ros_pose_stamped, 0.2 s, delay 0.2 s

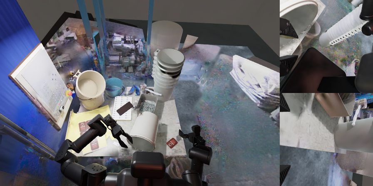R 477 -346 138, 77 22 -60, 27 -96 0, 108. L 287 115 207, -32 -58 -75, -63 72 -30, 39. Camera -82 36 1256, 64 2 -77, 6 -100 2
right_pose: {position: {x: 0.4773, y: -0.3461, z: 0.1382}, orientation: {x: -0.885, y: -0.124, z: -0.445, w: 0.063}}
right_gripper: {position: 0.1078}
left_pose: {position: {x: 0.2873, y: 0.1150, z: 0.2071}, orientation: {x: 0.280, y: -0.892, z: 0.247, w: 0.257}}
left_gripper: {position: 0.0387}

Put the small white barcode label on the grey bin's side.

left_pose: {position: {x: 0.3167, y: 0.1590, z: 0.1712}, orientation: {x: 0.362, y: -0.855, z: 0.222, w: 0.296}}
left_gripper: {position: 0.0404}
